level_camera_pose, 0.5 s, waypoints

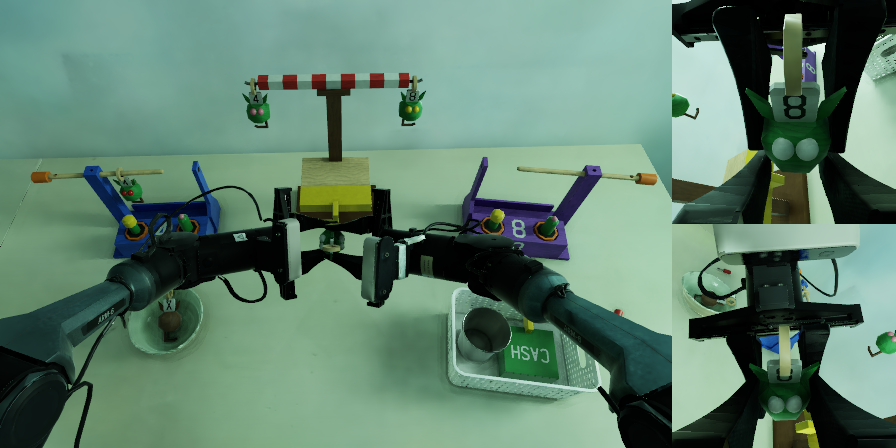R -11 545 339, -88 32 35, 5 -68 73, 36. L -23 570 362, 86 36 37, 1 71 -71, 38. Camera 766, -1 83 56, 100 2 0
R497636335412532535505432573036 L494642341586536537501571429038

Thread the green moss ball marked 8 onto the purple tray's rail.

R497636335412532535505432573029 L489641338586536537501571429038
